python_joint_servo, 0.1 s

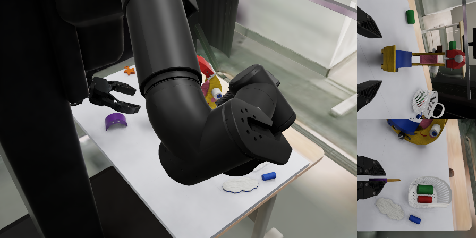R joints 45 -56 -12 -133 -90 48 -27, 223 -249 175, 28 32 -91, 11 -95 -30, 11. L joints 5 51 -90 -100 20 -27 55, 143 91 123, 81 -35 -47, -40 -92 0, 83. Camera -320 -720 898, 45 58 -68, 79 -61 0
right.servo_j([0.790, -0.976, -0.218, -2.322, -1.571, 0.838, -0.476])
right.gripper.move(0.011)
left.servo_j([0.083, 0.883, -1.563, -1.739, 0.341, -0.476, 0.961])
left.gripper.move(0.083)

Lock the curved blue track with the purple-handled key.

right.gripper.move(0.000)
left.servo_j([0.057, 0.852, -1.549, -1.711, 0.371, -0.462, 0.934])
